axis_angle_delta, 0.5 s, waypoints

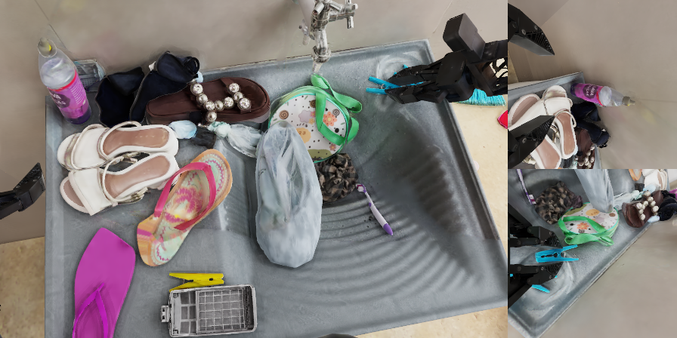R 575 -399 17, 39 55 -74, 84 -54 4, 24. L 481 336 135, 79 -21 -57, -26 -97 -1, 103. Camera 155 -17 769, 36 -6 -93, -18 -98 0

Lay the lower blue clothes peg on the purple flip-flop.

right position: -2.7 0.4 6.3; gripper: 0.8
